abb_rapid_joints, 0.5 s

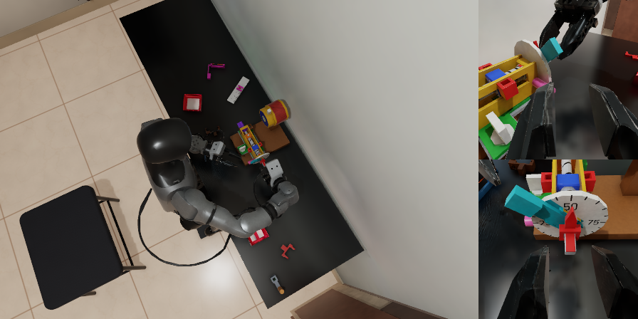R joints -64 -56 63 32 49 -8 71, 310 -98 114, -4 81 -58, 100 4 -2, 35. L joints 3 29 -36 -44 -12 24 1, 219 -32 126, 68 -72 -13, -72 -69 0, 29. Camera 87 -322 1257, 12 25 -96, 90 -44 0
T_ROB_R: MoveAbsJ [-64.1,-56.3,63.4,32.1,49.3,-8.3,71.5], vmax, fine, tool0;
T_ROB_R: g_MoveTo 35.0;
T_ROB_L: MoveAbsJ [2.8,29.4,-35.9,-43.5,-12.2,24.3,1.3], vmax, fine, tool0;
T_ROB_L: g_MoveTo 28.7;

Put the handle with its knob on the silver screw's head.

T_ROB_R: MoveAbsJ [-64.2,-63.3,64.1,28.1,47.8,-7.9,72.5], vmax, fine, tool0;
T_ROB_R: g_MoveTo 36.4;
T_ROB_L: g_MoveTo 28.6;
